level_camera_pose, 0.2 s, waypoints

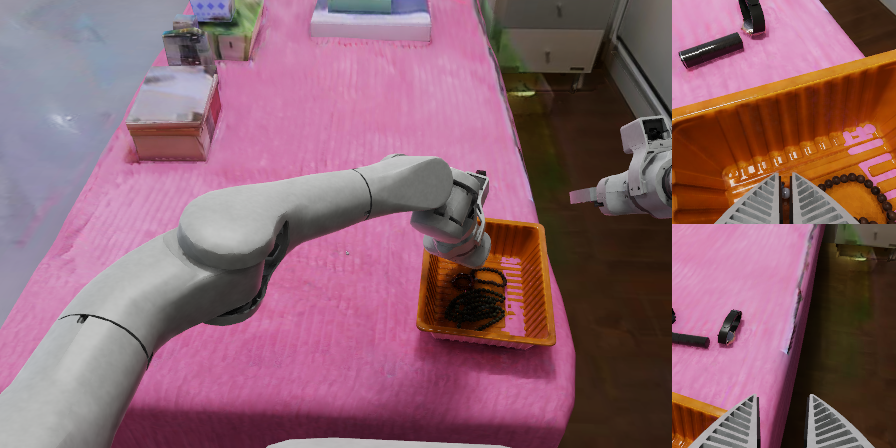R 416 652 749, -9 71 70, 99 -1 13, 36. L 221 775 726, 26 83 49, 88 0 -47, 6. Camera 805, -1 69 73, 100 2 0
R604663437491571570599499513036 L555694432526583549588500453006

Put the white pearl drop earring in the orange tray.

R604663437491571570599499513038 L555694432527583549588500452003
